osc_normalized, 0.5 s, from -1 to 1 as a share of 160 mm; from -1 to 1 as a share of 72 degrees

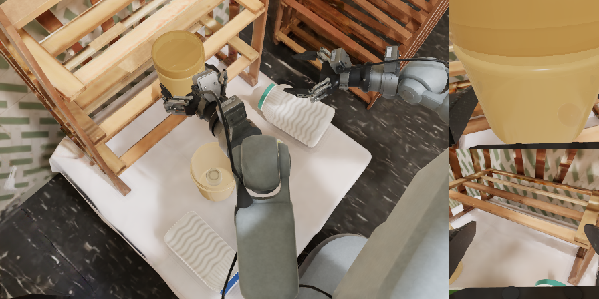R 414 -307 272, 88 40 -26, 41 -91 0, 100. L 560 -96 369, 91 -28 -30, -30 -95 0, 96. Camera 179 222 1057, 26 -32 -91, -77 -63 0

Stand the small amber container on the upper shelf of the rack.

[0.000, 0.000, 0.000, 0.000, 0.000, 0.000, -1.00, 0.008, -0.003, -0.004, 0.001, 0.000, 0.000, -0.11]
